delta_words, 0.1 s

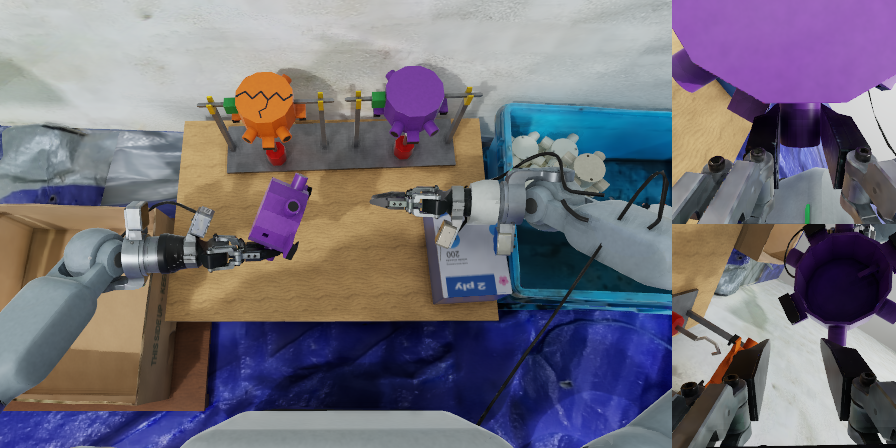R 61 791 278, -99 12 8, -14 -84 -53, 34. L -121 800 189, 99 12 5, 13 -83 -54, 23. Camera 1184, -2 96 28, 100 2 0

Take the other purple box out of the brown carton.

R tipaway 0 close 1 L right 45 up 6 away 9 cw 3 tipright 7 close 23
